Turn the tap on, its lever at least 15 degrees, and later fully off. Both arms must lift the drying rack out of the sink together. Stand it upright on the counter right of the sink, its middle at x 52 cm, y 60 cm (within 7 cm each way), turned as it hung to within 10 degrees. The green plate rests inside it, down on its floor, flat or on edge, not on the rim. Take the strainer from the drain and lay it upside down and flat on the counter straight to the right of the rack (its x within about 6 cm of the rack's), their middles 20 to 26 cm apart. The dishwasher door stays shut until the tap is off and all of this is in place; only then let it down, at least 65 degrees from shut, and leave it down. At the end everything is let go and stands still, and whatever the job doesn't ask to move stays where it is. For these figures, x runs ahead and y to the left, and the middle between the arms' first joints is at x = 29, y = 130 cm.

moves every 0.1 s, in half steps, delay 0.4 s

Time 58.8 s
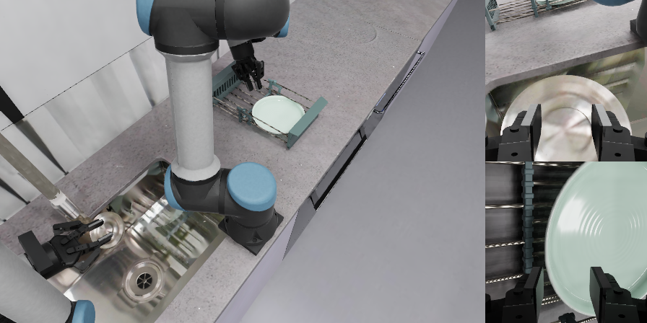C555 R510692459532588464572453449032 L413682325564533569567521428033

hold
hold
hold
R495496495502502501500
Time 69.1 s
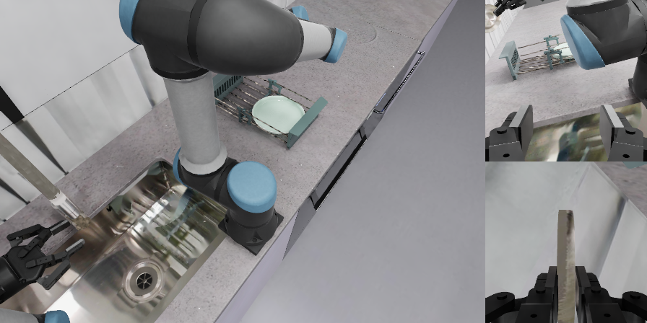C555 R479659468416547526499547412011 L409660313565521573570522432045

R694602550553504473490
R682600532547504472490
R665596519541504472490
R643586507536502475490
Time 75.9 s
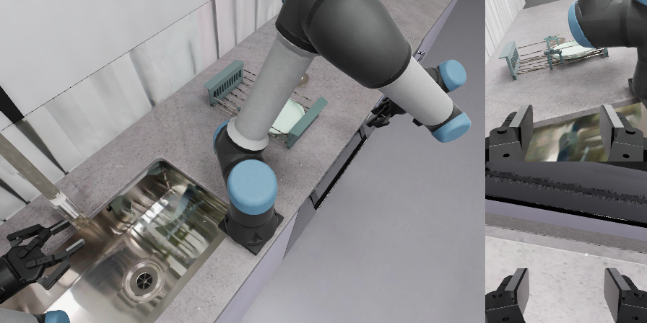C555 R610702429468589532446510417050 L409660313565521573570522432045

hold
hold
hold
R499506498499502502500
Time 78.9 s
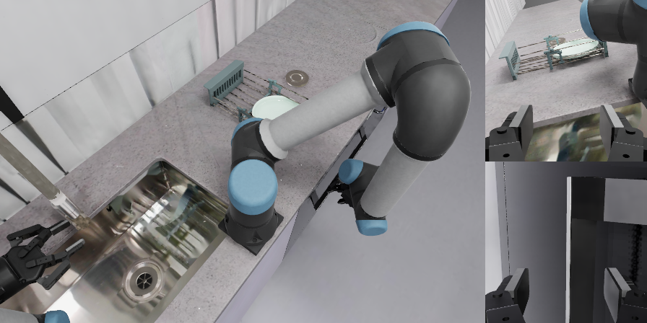C555 R585765390464589529430454554050 L409660313565521573570522432045

hold
hold
R495510503
R492520508
R487528509
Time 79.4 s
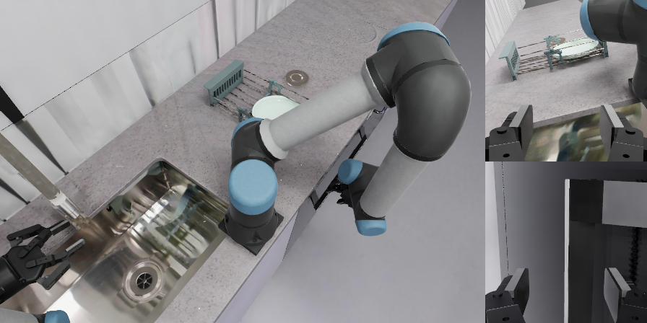C555 R585765390463589529430453554050 L409660313565521573570522432045

R487526511
R489526509
R489526511
R489528509
R489528509
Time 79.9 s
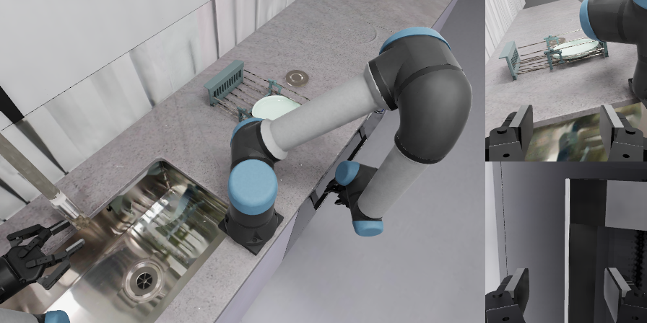C555 R583768391463589529430454554050 L409660313565521573570522432045

R491524510
R492520508
R496512505
R499506502
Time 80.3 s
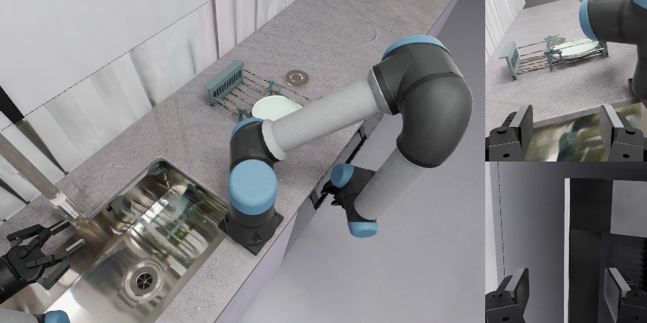C555 R581773393463589529430453554050 L409660313565521573570522432045

R510500494
R518500488
R526500482
R528500481
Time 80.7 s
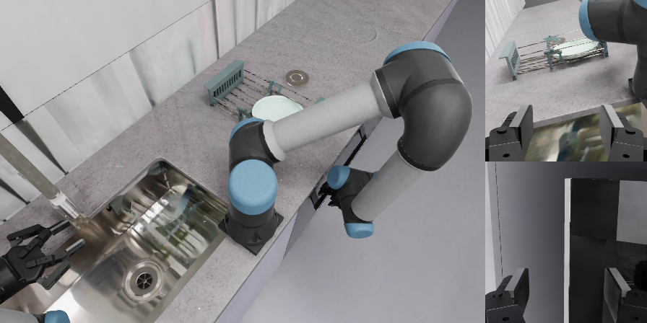C555 R580776394463588529430453554050 L409660313565521573570522432045

R531498479
R531496479
R528492481
R526490482
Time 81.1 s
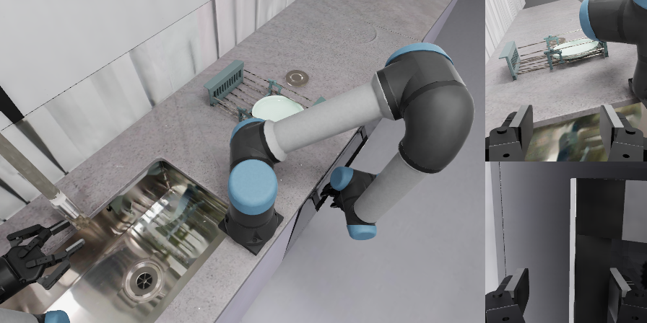C555 R582777392463588529430453554050 L409660313565521573570522432045

R520486487502500501500
R515484492
R510478494
R509474496501500502500
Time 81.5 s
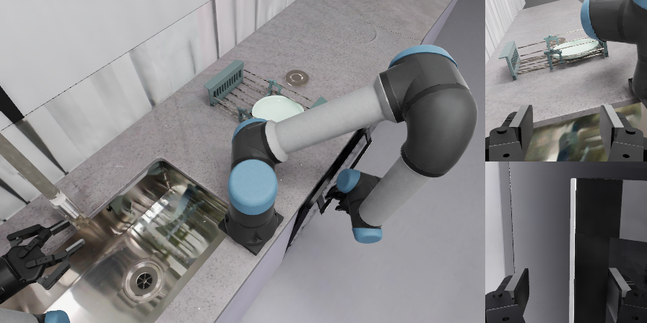C555 R586776389463588529430453554050 L409660313565521573570522432045

R507468496
R507466498503500503500
R507464496503502503500
R507466498
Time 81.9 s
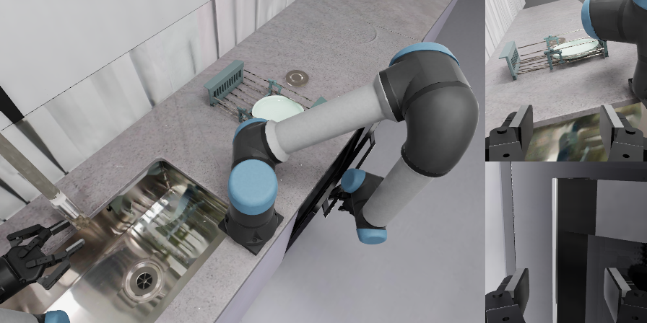C555 R588774387462588529431452554050 L409660313565521573570522432045

R507466498503500503500
R507466498503500503500
R505466497
R505466497503500503500
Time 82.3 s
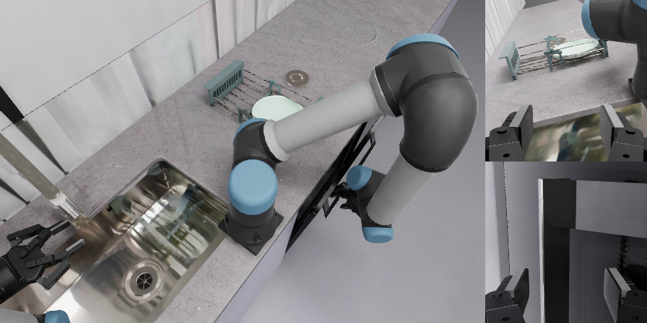C555 R589768387460586531432449553050 L409660313565521573570522432045

R504470499511500511500
R502476501517500521500
R499482502523502529500
R497484503526500532500
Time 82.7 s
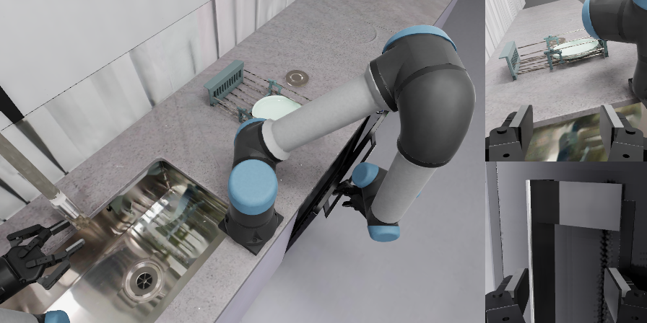C555 R589762386458585532433447552050 L409660313565521573570522432045

R495486505528500535500
R495486505528500535500
R495488505528502535500
R495488503528502535500
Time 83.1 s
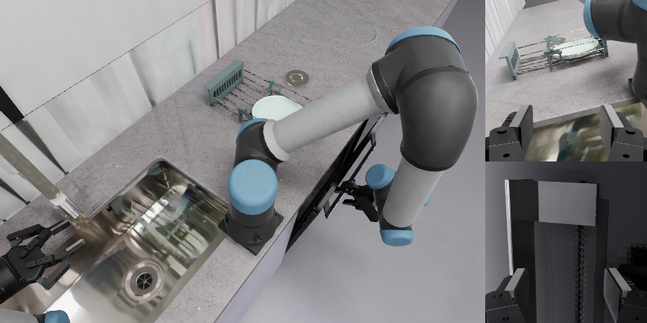C555 R589758387447574541442433546050 L409660313565521573570522432045

R495488503528500535500
R495486503528500535500
R497486503528500535500
R497486503526502534500
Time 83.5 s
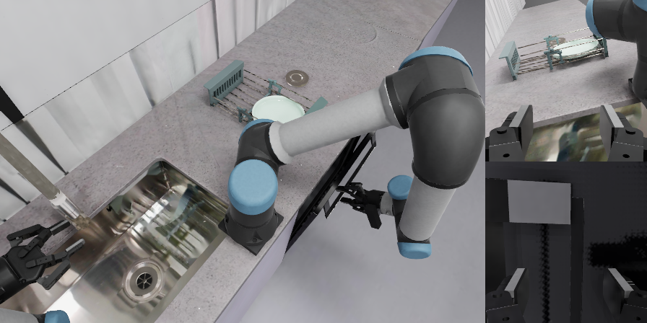C555 R588756388433552552459415532050 L409660313565521573570522432045

R497488503526500534500
R495488503528502535500
R496488501528500535500
R498486501528502535500
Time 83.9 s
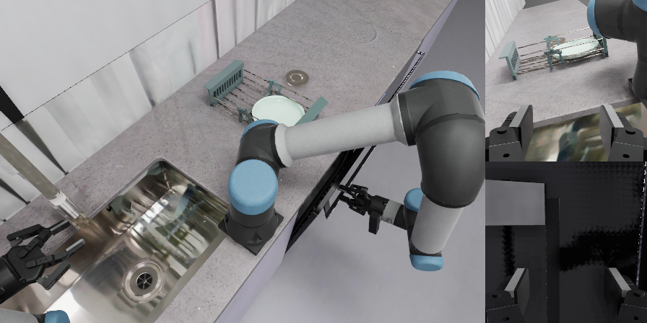C555 R588754388424530558477404518050 L409660313565521573570522432045

R500482500518500524500
R500476500511500513500
R502470499
R502468499
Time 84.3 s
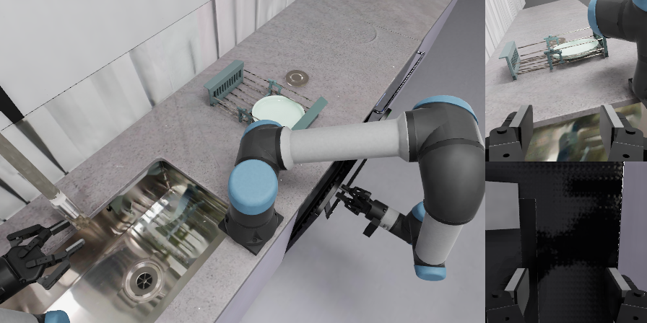C555 R587751389421498561501400499050 L409660313565521573570522432045

R502478499
R502488501
R502494501
R502494501
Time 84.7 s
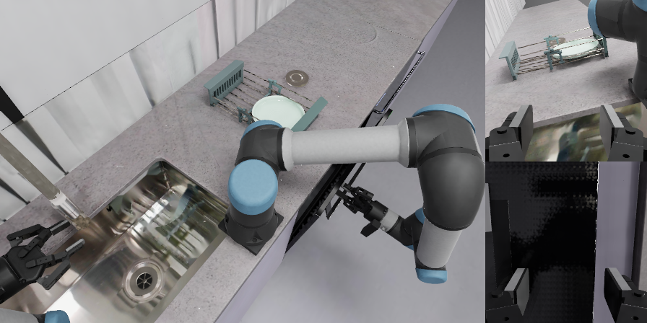C555 R587747389422488561510401492050 L409660313565521573570522432045

R500496500
R500496500
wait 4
R508498494492500492500
R516498488485500481500
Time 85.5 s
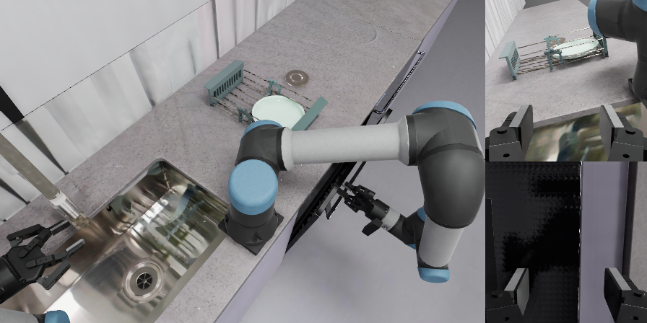C555 R587745389422488561510401492050 L409660313565521573570522432045

R524498482479500471500
R524500480478500469500
R519500485481500478500
R519502485481502478500
R522504481480502476500
R519502483484502477500
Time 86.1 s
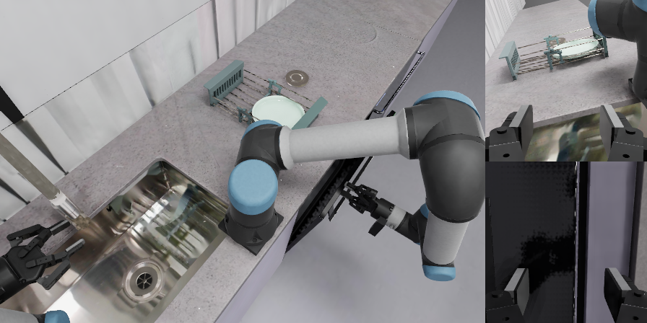C555 R590745387421503561497400502050 L409660313565521573570522432045

R521502483481500478500
R521504483480500476500
R519504485481500478500
R519506485483500479500
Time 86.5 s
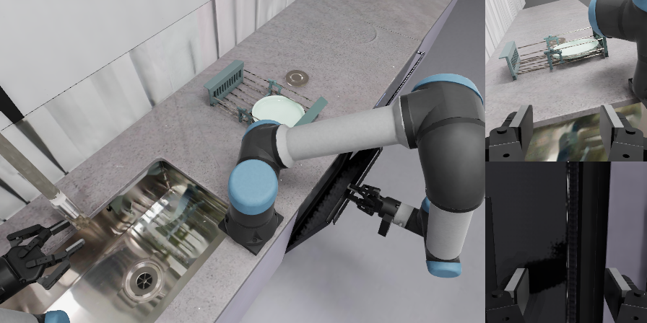C555 R593745384423523560482403514050 L409660313565521573570522432045

R519510483480500476500
R517508484483500479500
R516510486483500479500
R518514486480502476500
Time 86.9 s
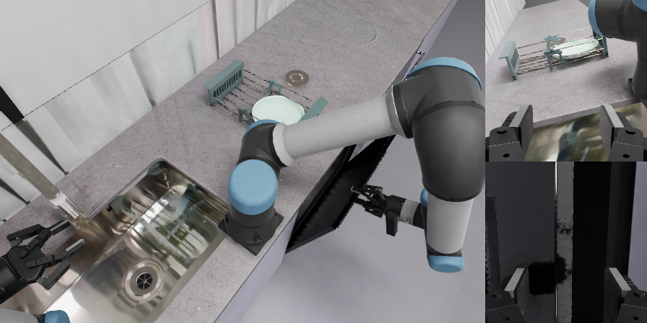C555 R597745381428540556468409525050 L409660313565521573570522432045

R516512488481502478500
R516512488483500479500
R516514486482500476500
R516514488483500479500
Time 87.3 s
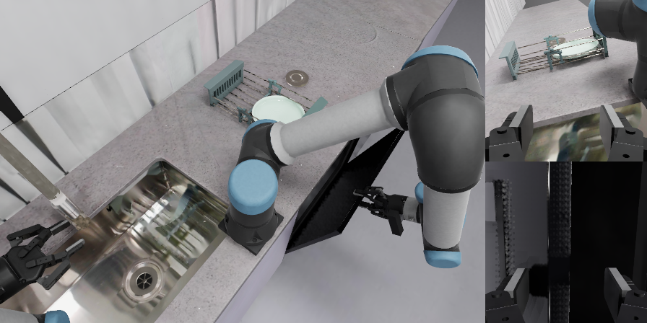C555 R601747378435557551455418534050 L409660313565521573570522432045

R514514487483500479500
R516516488481500478500
R513516489481500478500
R515516490483500481500
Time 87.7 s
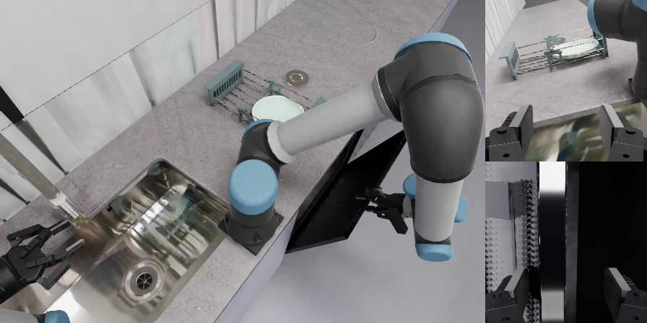C555 R604750375445572543443431544050 L409660313565521573570522432045

R516518488483500479500
R516518488483502479500
R516518488486502482500
R516518486488500484500
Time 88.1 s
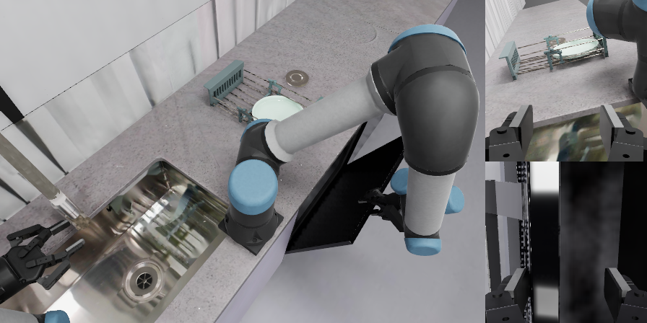C555 R608753373456583534434445551050 L409660313565521573570522432045

R518518486488500484500
R516520486487500486500
R516522488489500487500
R516522488489500487500
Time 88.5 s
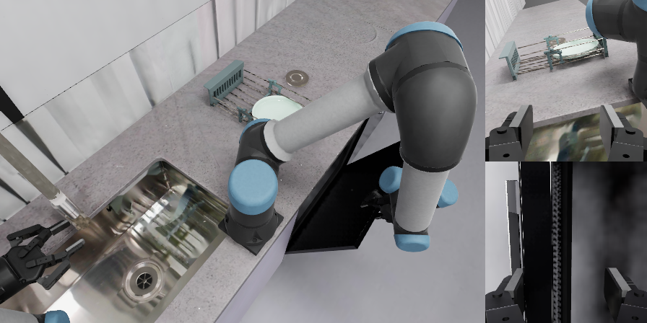C555 R611756370468591525428460556050 L409660313565521573570522432045

R516522488491500489506
R516522488492500492506
R516522488494500492506
R516522488495500495500
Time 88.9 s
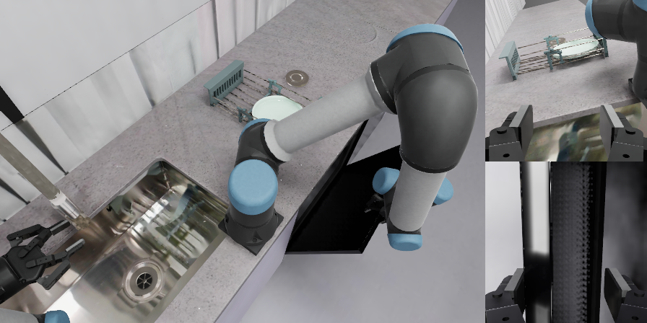C555 R615759366478596517424472559050 L409660313565521573570522432045

R516524488495500495500
R516524488
R516524488499500498505
R516524488501502498505
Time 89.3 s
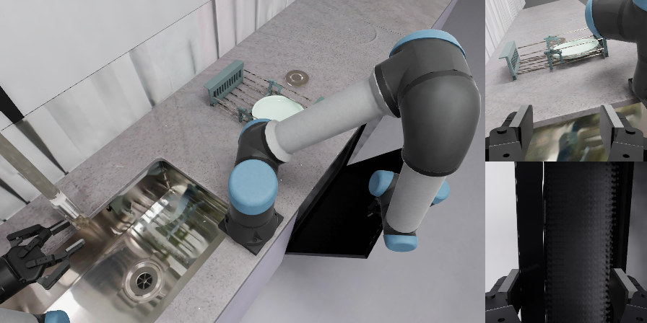C555 R619762364484598512422480560056 L409660313565521573570522432045

R514524487499502498505
R514524487
R514524487
R514524487
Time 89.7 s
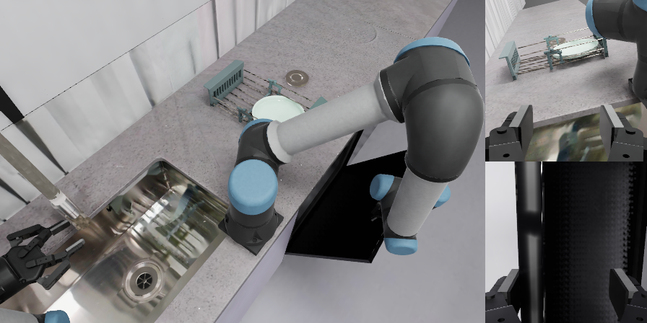C555 R623765361487599510422484560059 L409660313565521573570522432045

R514524487
R514526487
R514526487
R514526487
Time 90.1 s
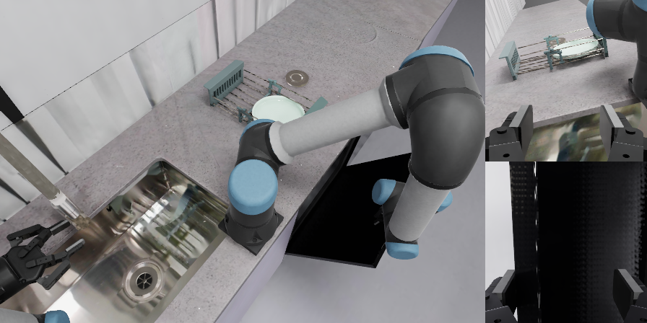C555 R627768358489599509422486561061 L409660313565521573570522432045

R513524489
R513524489
R511524489
R512526487
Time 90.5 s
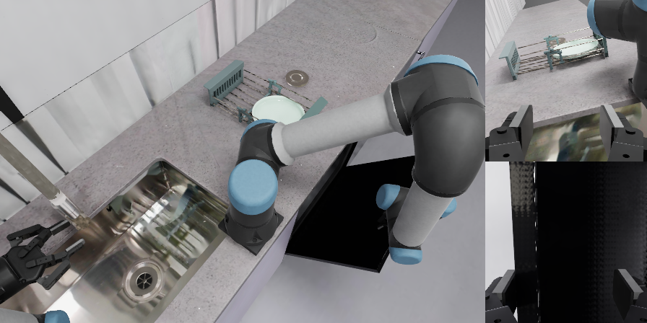C555 R630772355489599509422486561061 L409660313565521573570522432045

R511526489
R511528489
R512528487
R511526489
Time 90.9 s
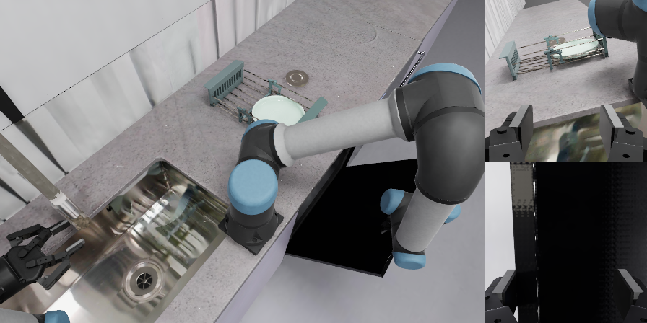C555 R634775352489599509422486561061 L409660313565521573570522432045

R511526489
R511528489
R511528489
R509528490
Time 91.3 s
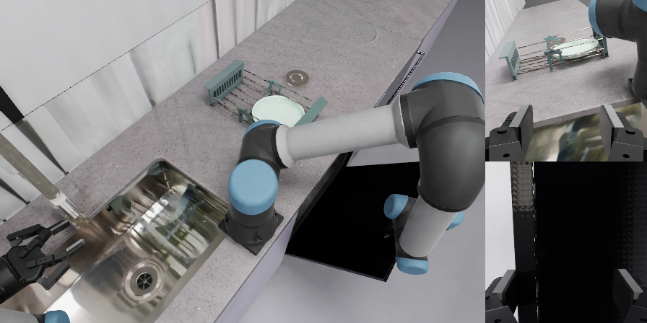C555 R637779350489599509422486561061 L409660313565521573570522432045

R509528490
R509530490
R509530490
R507530491
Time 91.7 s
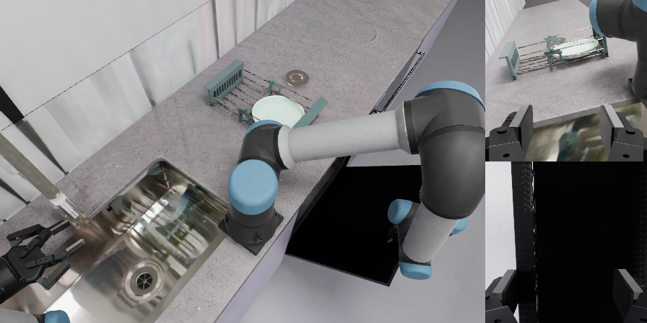C555 R641783347489599509422486561061 L409660313565521573570522432045

R507530491
R507530491
R507532491
R507532491
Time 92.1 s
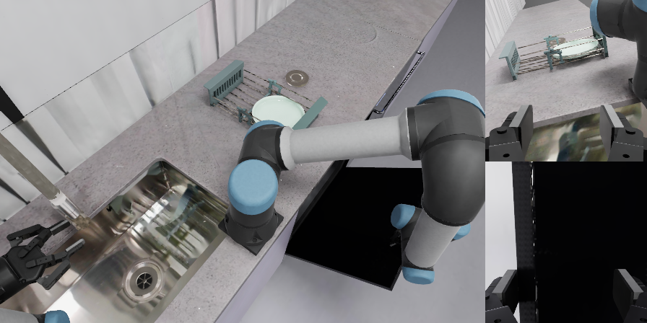C555 R644787344489599509422486561061 L409660313565521573570522432045

R506532493
R506532493
R504532493
R504532493
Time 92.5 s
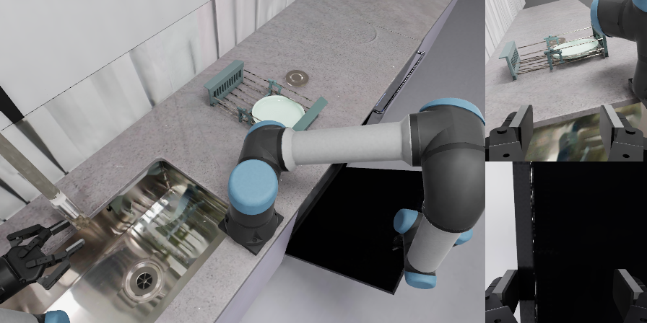C555 R647791342489599509422486561061 L409660313565521573570522432045

R500500500500500500500
R500500500
hold
hold
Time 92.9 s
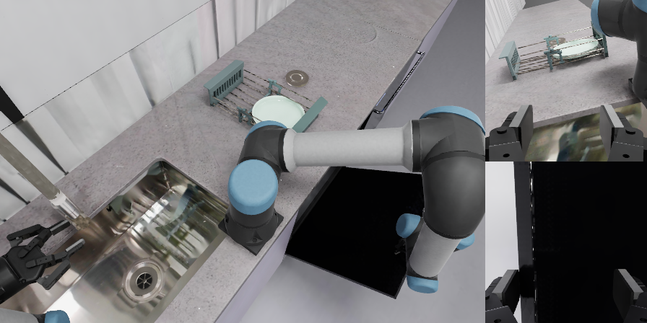C555 R650794340490599508422487561061 L409660313565521573570522432045

hold
hold
hold
hold
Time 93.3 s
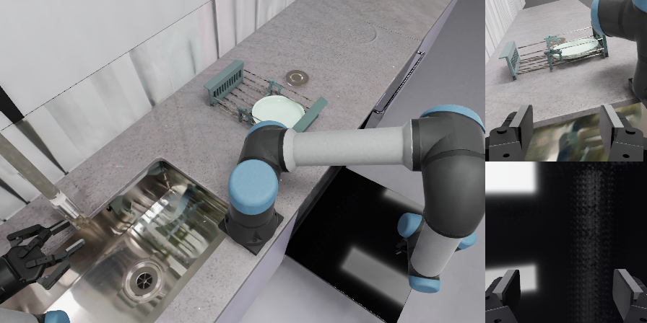C555 R651794340489599508422486561061 L409660313565521573570522432045

hold
R501490498499500498524
R503478497499500498524
R503468497498500499523
R505466497500500500512
R503466497
R505466497
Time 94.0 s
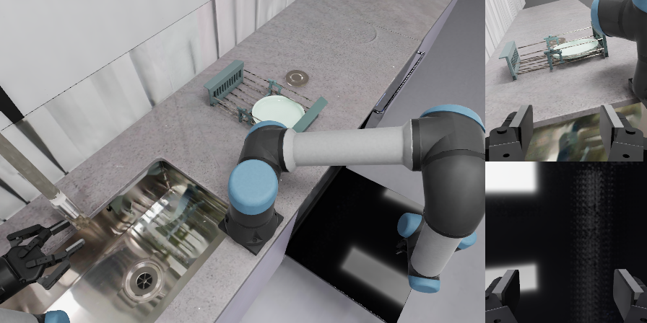C555 R651793340490599508422487561067 L409660313565521573570522432045

R503478497
R501488498
hold
hold
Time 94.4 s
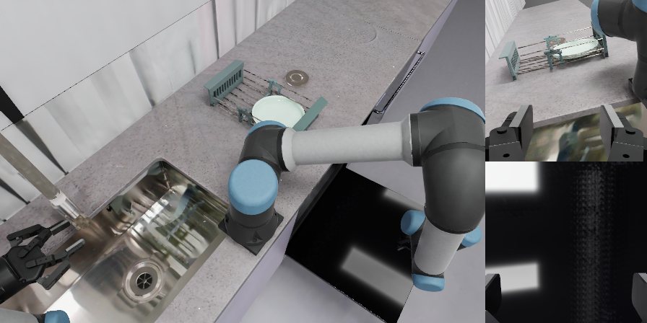C555 R651787339490599508422487561085 L409660313565521573570522432045

hold
hold
hold
hold
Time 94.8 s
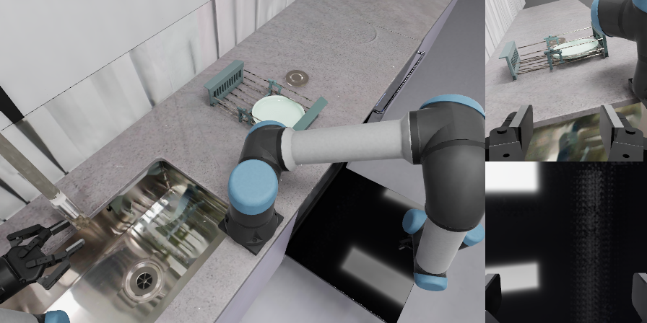C555 R652785339490599508422487561085 L409660313565521573570522432045

hold
hold
hold
hold
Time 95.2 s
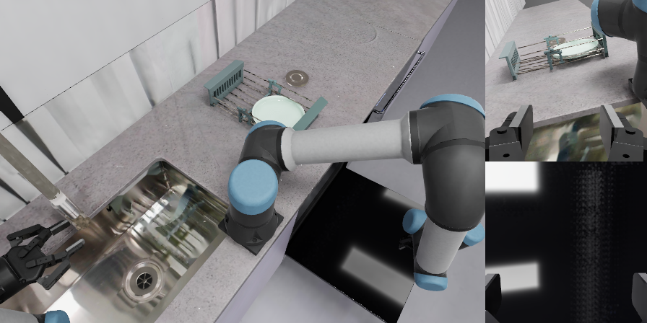C555 R652785339490599508422487561085 L409660313565521573570522432045

hold
hold
hold
hold
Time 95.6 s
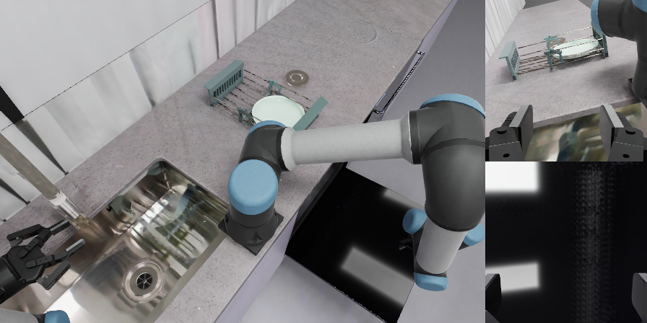C555 R652785339490599508422487561085 L409660313565521573570522432045

hold
hold
hold
hold
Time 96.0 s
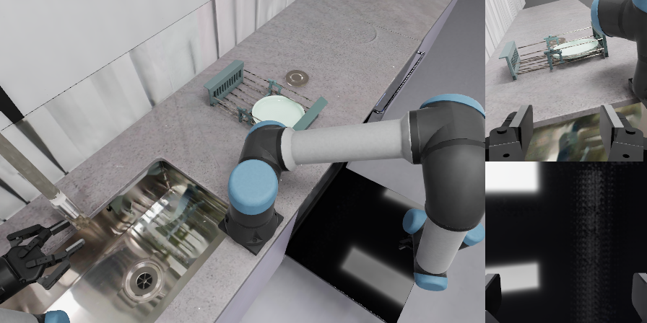C555 R652785339490599508422487561085 L409660313565521573570522432045

done
